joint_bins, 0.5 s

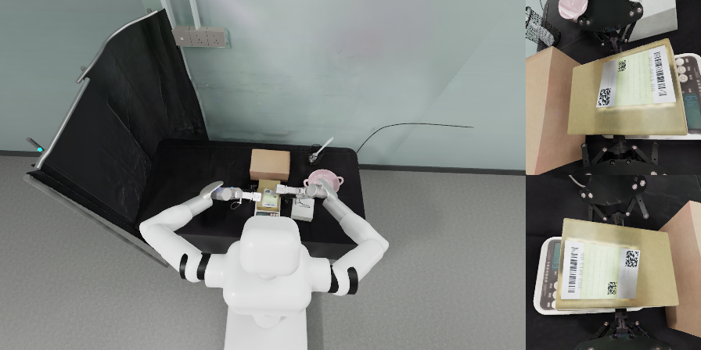R joints 48 42 -64 -88 9 19 45, 460 -52 70, 22 60 -77, 96 0 28, 0. L joints -53 49 80 -94 -10 12 -27, 460 85 70, 38 -60 -70, -88 -1 -47, 0. Camera -150 8 1377, 49 3 -87, 9 -100 1

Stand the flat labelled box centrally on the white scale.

125 129 127 132 127 121 126 0 131 128 129 134 130 121 130 0
